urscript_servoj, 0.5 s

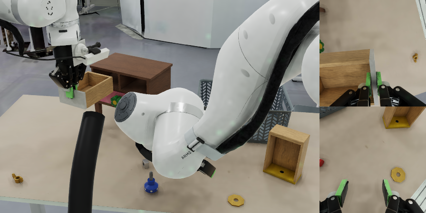R joints 55 -4 -5 -140 -49 120 124, 391 -165 70, 48 -49 -73, -66 -75 7, 61. L joints -23 -6 2 -114 2 109 91, 502 221 216, 1 1 -100, -93 37 0, 9. Camera -410 -157 671, 88 12 -46, 13 -99 0
servoj([0.9611, -0.0673, -0.0862, -2.4489, -0.8500, 2.0891, 2.1568]) # right
rq_move(64) # right
servoj([-0.3988, -0.1002, 0.0297, -1.9822, 0.0268, 1.8943, 1.5925]) # left
rq_move(227) # left

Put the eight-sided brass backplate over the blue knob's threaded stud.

servoj([0.8707, -0.3383, -0.1839, -2.7130, -0.7026, 2.2089, 2.1410]) # right
rq_move(66) # right
servoj([-0.4002, -0.0563, 0.0323, -1.9328, 0.0224, 1.8857, 1.5957]) # left
rq_move(255) # left
